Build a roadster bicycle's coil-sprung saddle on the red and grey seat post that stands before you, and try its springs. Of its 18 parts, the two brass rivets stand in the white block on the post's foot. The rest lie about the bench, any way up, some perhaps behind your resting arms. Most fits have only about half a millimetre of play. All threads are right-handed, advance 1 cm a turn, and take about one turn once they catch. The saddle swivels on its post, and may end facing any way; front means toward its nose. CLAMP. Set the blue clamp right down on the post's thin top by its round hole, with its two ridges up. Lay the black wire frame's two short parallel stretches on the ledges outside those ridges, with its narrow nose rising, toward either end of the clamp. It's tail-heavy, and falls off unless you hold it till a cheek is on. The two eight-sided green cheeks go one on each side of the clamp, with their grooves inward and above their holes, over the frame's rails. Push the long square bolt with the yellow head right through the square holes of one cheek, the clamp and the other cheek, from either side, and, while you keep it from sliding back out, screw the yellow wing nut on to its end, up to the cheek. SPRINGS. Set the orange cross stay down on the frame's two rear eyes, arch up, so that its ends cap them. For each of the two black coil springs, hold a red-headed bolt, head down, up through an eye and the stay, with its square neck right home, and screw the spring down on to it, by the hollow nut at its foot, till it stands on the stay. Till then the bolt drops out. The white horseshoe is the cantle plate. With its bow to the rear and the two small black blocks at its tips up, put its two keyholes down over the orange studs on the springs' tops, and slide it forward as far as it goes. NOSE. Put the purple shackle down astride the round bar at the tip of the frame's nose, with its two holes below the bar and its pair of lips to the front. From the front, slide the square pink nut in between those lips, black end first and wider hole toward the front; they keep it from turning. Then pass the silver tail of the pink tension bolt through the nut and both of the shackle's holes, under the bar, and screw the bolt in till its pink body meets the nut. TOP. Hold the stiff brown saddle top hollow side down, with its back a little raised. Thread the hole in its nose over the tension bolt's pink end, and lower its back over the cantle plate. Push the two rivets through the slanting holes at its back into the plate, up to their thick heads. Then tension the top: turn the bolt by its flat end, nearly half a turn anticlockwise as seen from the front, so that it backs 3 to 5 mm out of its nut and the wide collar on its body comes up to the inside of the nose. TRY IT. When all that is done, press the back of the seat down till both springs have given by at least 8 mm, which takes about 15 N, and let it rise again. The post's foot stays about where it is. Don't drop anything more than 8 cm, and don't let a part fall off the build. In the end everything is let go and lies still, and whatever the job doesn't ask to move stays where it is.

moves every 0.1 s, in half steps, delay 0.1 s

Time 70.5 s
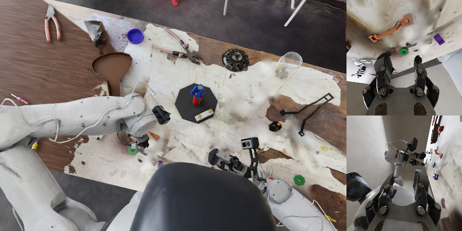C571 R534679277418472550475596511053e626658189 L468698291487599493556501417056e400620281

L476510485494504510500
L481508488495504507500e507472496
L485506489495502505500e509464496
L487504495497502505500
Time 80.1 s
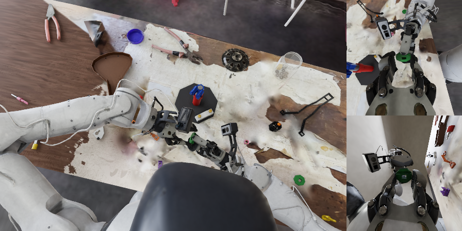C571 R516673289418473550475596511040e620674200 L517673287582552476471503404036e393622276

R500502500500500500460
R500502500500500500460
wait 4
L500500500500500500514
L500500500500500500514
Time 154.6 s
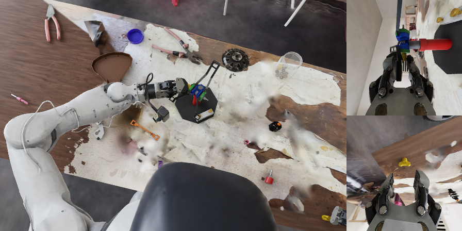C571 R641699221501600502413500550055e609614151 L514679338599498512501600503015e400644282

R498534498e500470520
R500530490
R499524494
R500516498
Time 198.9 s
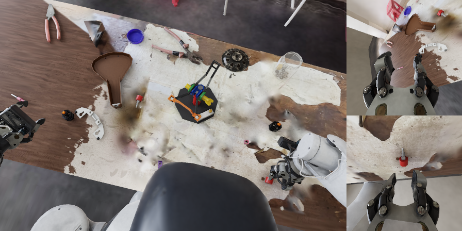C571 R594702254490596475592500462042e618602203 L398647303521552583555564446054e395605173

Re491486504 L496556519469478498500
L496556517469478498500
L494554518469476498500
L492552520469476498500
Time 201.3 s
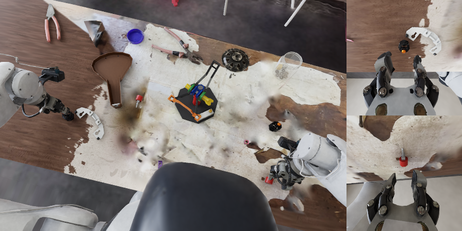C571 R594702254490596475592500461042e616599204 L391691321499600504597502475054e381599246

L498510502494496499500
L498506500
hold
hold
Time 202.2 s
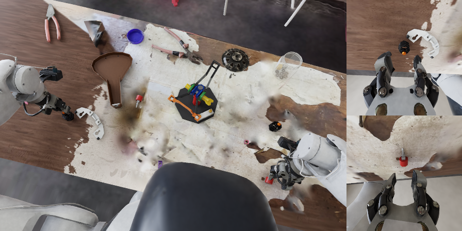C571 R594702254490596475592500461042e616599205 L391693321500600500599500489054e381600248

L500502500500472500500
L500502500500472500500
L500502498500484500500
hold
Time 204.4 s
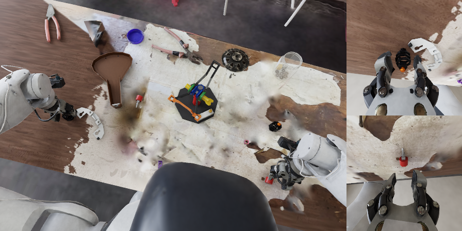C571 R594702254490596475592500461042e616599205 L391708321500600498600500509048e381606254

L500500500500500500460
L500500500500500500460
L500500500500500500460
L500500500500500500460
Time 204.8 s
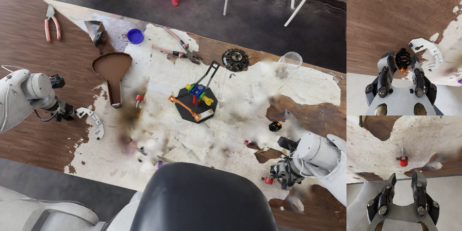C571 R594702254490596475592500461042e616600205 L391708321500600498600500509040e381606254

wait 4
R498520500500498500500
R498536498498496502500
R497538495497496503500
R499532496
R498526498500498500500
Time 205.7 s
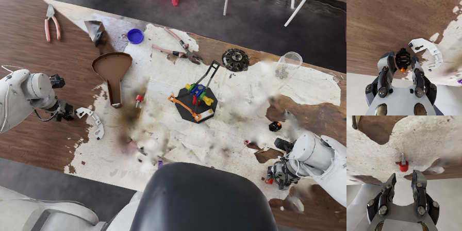C571 R594707254490596475593500463042e617602208 L391708321500600498600500509040e381606254

R498522498
R497518497498498500500
R497510497
R500510498
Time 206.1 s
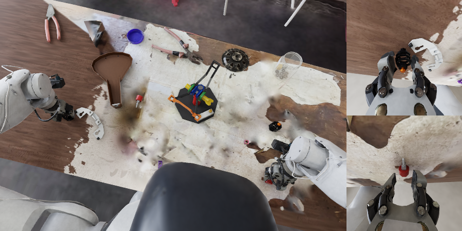C571 R594712253490596474593500464042e618604210 L391708321500600498600500509040e381606254

R500512498
R499516496
R499514494
R497508497500498500460
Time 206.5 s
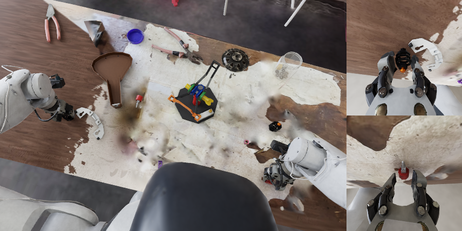C571 R594714253490596474593500464042e618604210 L391708321500600498600500509040e381606254

R497504497500498500460
R500502498500500500471
R500502498500500500474
R498502498500500500474
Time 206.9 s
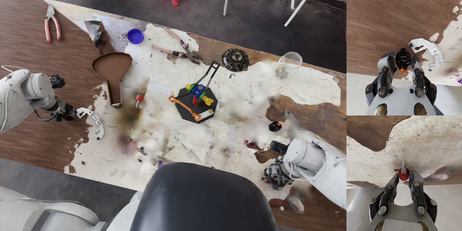C571 R594714253490596474594500465027e618605210 L391708321500600498600500509040e381606254

R500502498500500500474
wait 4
R500472498 L500470500
R500442498 L500440500
R487434515509494502490 L522426506502504500490
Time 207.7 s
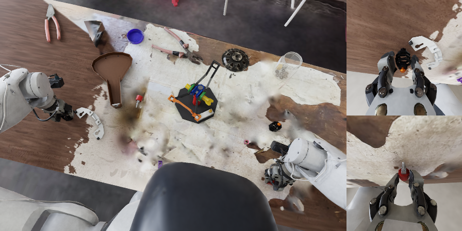C571 R594711252490596474594500465027e618604209 L391705320500600497600500510040e381605253

R473444526519488504490 L540428504502508500490
R465466528522486506490 L558446502502510500490
R465486528522486506490 L566460502504512499490
R467496526522488506490e516520480 L569470499502514500490
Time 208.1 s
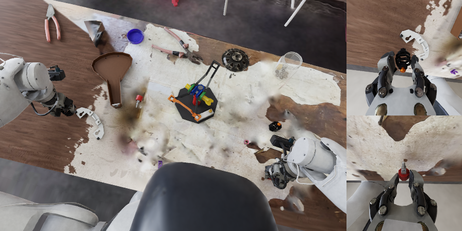C571 R588702257489598485596507472027e617601202 L400692321500600498600500505040e384599251

R477498515513492503490e513518485 L547480500500510500490
R475498518513492505490 L547482500500510500490
R470498523519488504490 L558478496500510500490
R466496524522486506490 L569472497502512500490
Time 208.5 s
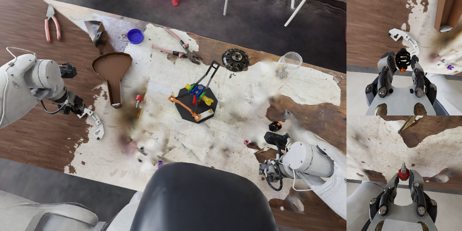C571 R583702262487599496597512480027e620604200 L411687321501600499600499497040e386596252

R477496515513490505490 L547482498500510500490
R477498517513492503490 L545484499500510500490
R471498525519488504490 L559478498500510500490
R464498524520486506490 L569472497502512500490
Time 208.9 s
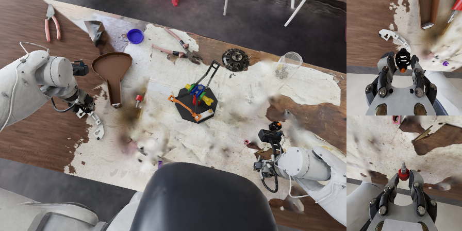C571 R578701266484598507598517490027e621606198 L422683321501600499600499491040e390592254

R477498515513492503490 L547482498500510500490
R477498515513490503490 L545484499500510500490
R470498521517488504490 L557480498500510500490
R466498524520488506490 L569474499502512500490
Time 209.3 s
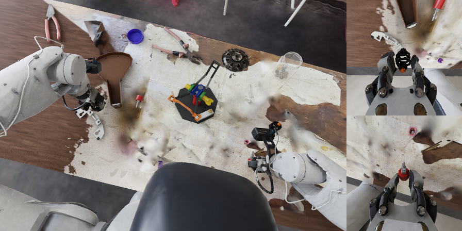C571 R572701271480596517598520499027e622608197 L433678320502600500599498484040e394589256

R477500515513490503490 L547484498500510500490
R477500515513490503490 L545484499500510500490
R470498521517488504490e510524500 L557478498500510500490
R464498522520488506490e510526500 L567472500502512500490
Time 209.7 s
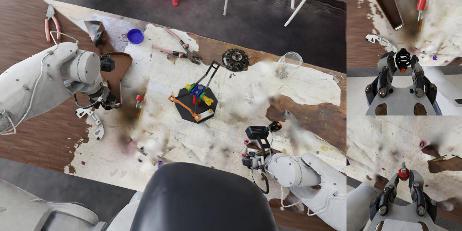C571 R567700275476593527597522510027e623611198 L444674320502600500597498477040e400586258

R474500514513492505490 L545482501502508500490
R476500513513490503490 L545482501502508500490
R470498523517488504490 L557478500500510500490
R466498522520488506490 L570472501502514500490e550478512
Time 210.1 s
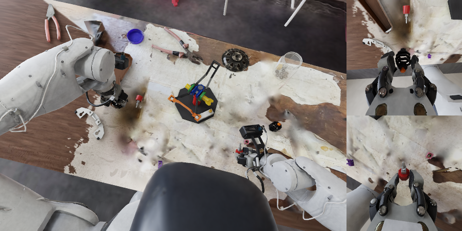C571 R562700279470588536595524520027e625614198 L455669320503600501595498470040e406583260

R478502513513492503490 L546482502502510500490
R476502513513490503490 L546482502502508500490
R470498521517488504490 L557478500500510500490
R466500522518488506490 L569472499502514500490
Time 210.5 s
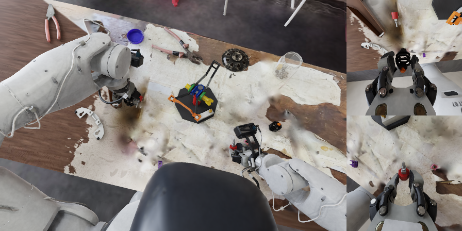C571 R556699284465582545593524530027e625615200 L466665319503600501593497464040e413581262

R476500513511490504490 L547482500502508500490
R469500519517488504490 L518494500
R457496536530482506490e502516530
R450502535530480508490 Le511492496
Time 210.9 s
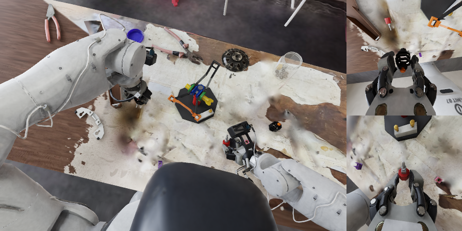C571 R549698289457573553588522542027e625616204 L474662319504600502591498459040e418579263

R448502536530480508490 Le513490493
R449504538530480508490 L497498503
R449504538530480508490
R450504535530480506490
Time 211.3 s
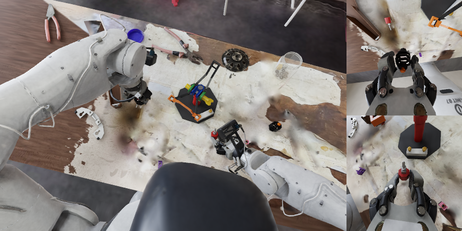C571 R538697297444556562580514559026e624619214 L474662319503600502591498459040e420578262

R450504535528480506490
R470504521515488505490e493524534
R475504518513490503490e495526526
R472500522519490504490 Le513492495
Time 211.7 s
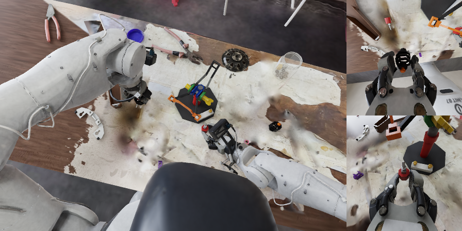C571 R530697303435543563572506570026e621623224 L474662319503600502591498459040e420578262

R472502522517490504490 Le513492493
R481504514511492502490
R485496514509494502490
R486492511509494502490
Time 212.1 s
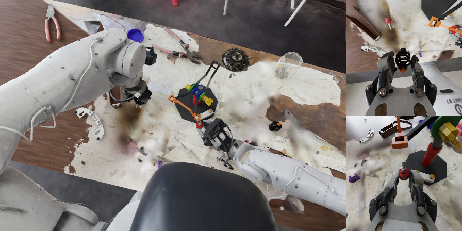C571 R525696307430533563566500575026e619626229 L474662319503600502591498459040e421577261

R490492510506496501490
R491492508506498501490
R491492508506496501490
R491494508504496501490
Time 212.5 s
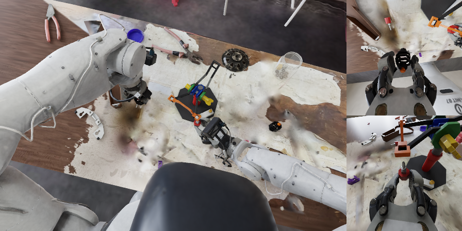C571 R523694308428530562565497576026e618626231 L474662319503600502591498459040e421577261

R491492508506498501490 Le511494496
R493494506 Le513492495
R497498503
hold
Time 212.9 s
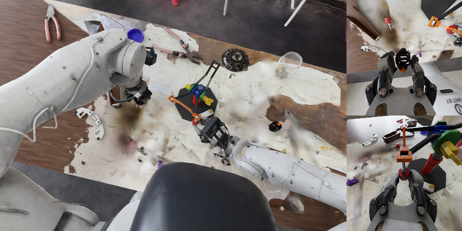C571 R521693309427528562563495577026e617626232 L474662319503600502591498459040e422576261

hold
hold
R502494502500498502490
R502488502
R505490503
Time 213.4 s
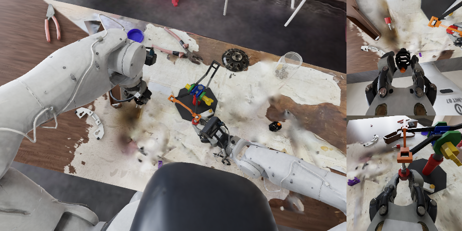C571 R521693309426528561563496578026e617626232 L474662319503600502591498459040e422576261

R502496502
hold
hold
R500494500
R500488500
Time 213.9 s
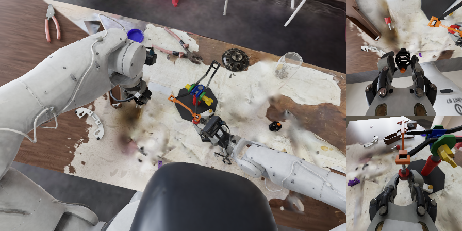C571 R522692309426527561563495578026e618626232 L474662319503600502591498459040e423576260

R500488500
R500488498
R500486498
R498490500
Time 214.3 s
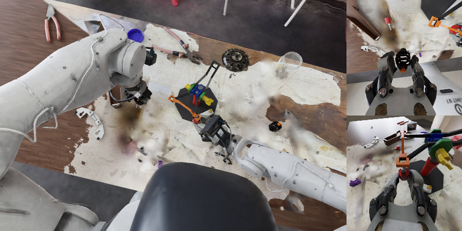C571 R522690309426527561563495578026e618625231 L474662319503600502591498459040e423576260

R498488500498498500490
R500486498
R500488502
R498490500
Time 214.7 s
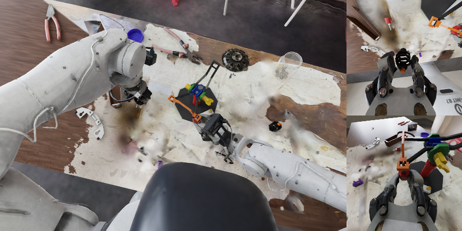C571 R522688309425528561562496578026e618624230 L474662319503600502591498459040e423576260

R498486500
R500488500
R500488500
R500486498
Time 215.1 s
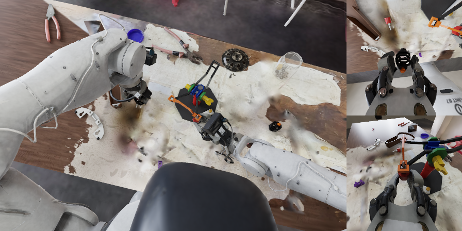C571 R522686309425528560562496578026e618623229 L474662319503600502591498459040e423576260

R500488498
R500488500
R500486500
R498488500
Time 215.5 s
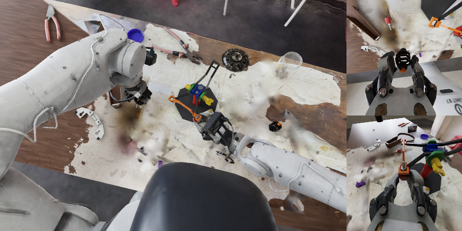C571 R522684309425528560562496578026e619622228 L474662319503600502591498459040e423576260

R498494500
hold
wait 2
R500498500502500502508
hold
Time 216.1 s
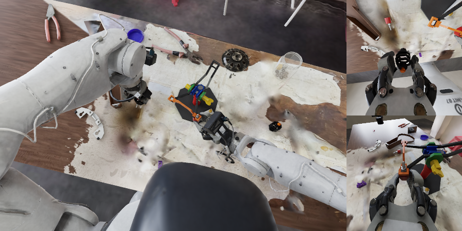C571 R521683309425528561562496578026e619622228 L474662319503600502591498459040e423576260

R500500500503500503500
hold
R502502500508500510500
R500500502514500517500
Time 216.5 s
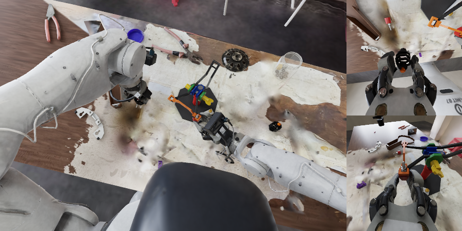C571 R521682309425524561562496578027e619623228 L474662319503600502591498459040e423576260

R502504500514500519500
R500502500514500519500
R500502498514500519500
R500504498514498519500
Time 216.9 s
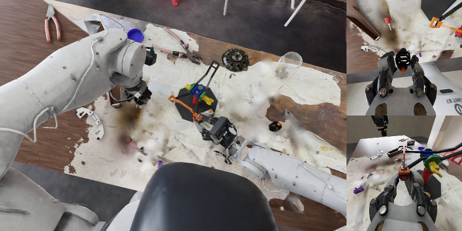C571 R522682309423507563563496578027e619630230 L474662319503600502591498459040e423576260

R500504498514498519500
R498504498514498519500
R498504498508500510500
R498506498
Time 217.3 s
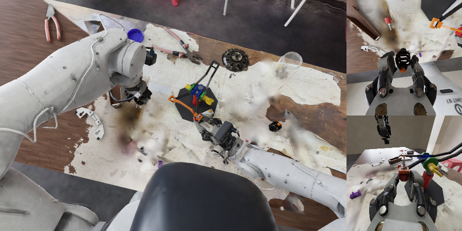C571 R522682309422490562563496578027e618636233 L474662319503600502591498459040e423576260

hold
hold
hold
R500498500506498509500
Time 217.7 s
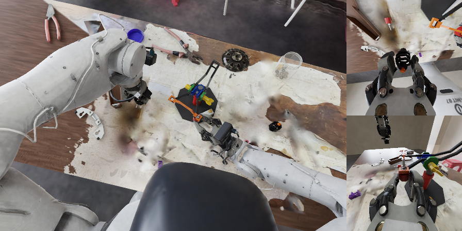C571 R522682309423490563563496577027e618638234 L474662319503600502591498459040e423576260

R500498502514498515500
R502504500503500505500
R502506500492502493500
R504498499492500490500
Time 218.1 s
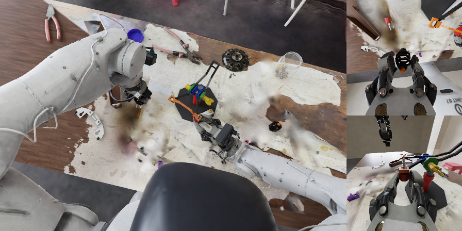C571 R521682309423484562563496578027e617640235 L474662319503600502591498459040e423576260

R504496499492500490500
R502496500495500495500
R502496500
hold
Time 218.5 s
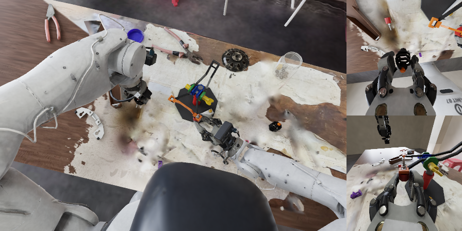C571 R522682309422491562562497578027e618636233 L474662319503600502591498459040e423576260

hold
R502500502500500500490 L529498494
L559496487
L570496485
L570498485
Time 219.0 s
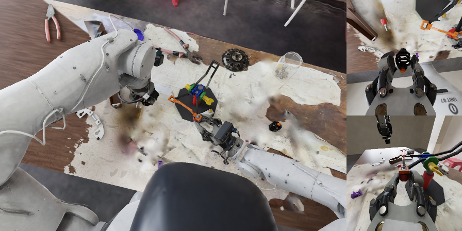C571 R522682309422491562562497578026e618636233 L481661318504600502591498460040e427575261

L572498484498500500490
L570498485
L568498485498498502490
L570496485
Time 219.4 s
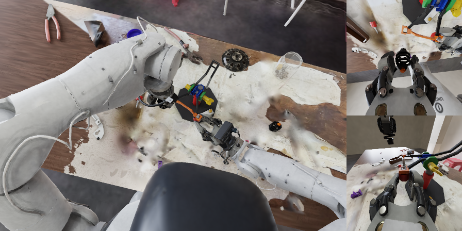C571 R522682309422491562562497578026e618636233 L495660315503600501592498460040e437575263

L570496485
L570498485
L564498484
L554498486
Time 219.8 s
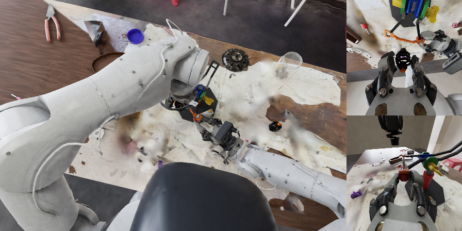C571 R522682309422491562562497578026e618636233 L509659312502600501592498461040e447576264

L543498491
L525500495
L520506496
L519510494
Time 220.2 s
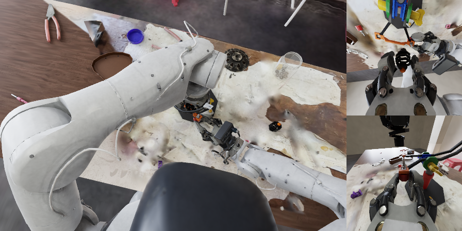C571 R522682309422491562562497578026e618636233 L517659310502600501592498460040e453578264

L521510493498498500490
L518508496
L516506497
L513506495
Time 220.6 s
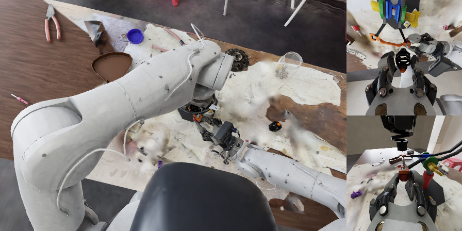C571 R522682309422491562562497578026e618636233 L520660309502600501592498461040e456579264

L511506496
L511506496
L512506497
L508504498
